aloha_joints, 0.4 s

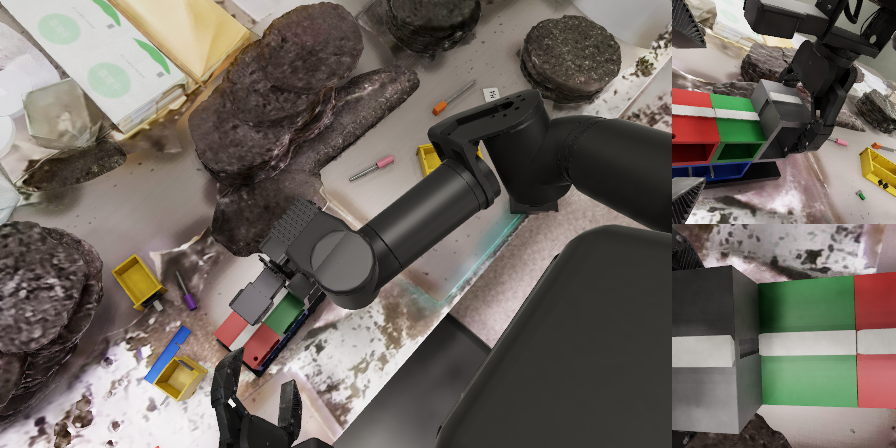R joints -45 -19 86 -98 43 77 84, 357 -47 88, 1 -9 -100, 100 8 0, 88. L joints -72 68 -139 -128 3 14 35, 286 110 166, 60 -64 -48, -71 -15 -69, 108. Camera 178 68 946, 22 -23 -95, -72 -69 0
[-1.257, 1.186, -2.423, -2.230, 0.057, 0.241, 0.603, 1.00, -0.782, -0.327, 1.501, -1.718, 0.758, 1.338, 1.466, 0.82]

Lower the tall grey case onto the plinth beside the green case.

[-1.257, 1.186, -2.423, -2.230, 0.057, 0.241, 0.603, 1.00, -0.734, -0.309, 1.471, -1.658, 0.738, 1.291, 1.399, 0.75]
